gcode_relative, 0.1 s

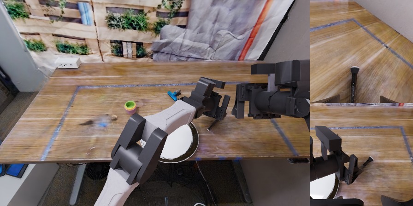R 339 -247 229, 75 1 -66, 0 -100 -2, 74. L 459 -223 94, 47 -75 -47, -73 -62 28, 74. Camera -5 61 641, 70 -2 -71, -4 -100 0

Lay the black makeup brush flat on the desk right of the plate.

T2 G91 G1 X0.2 Y-0.1 Z0.5 A0.0 B0.0 C0.0 S73.6
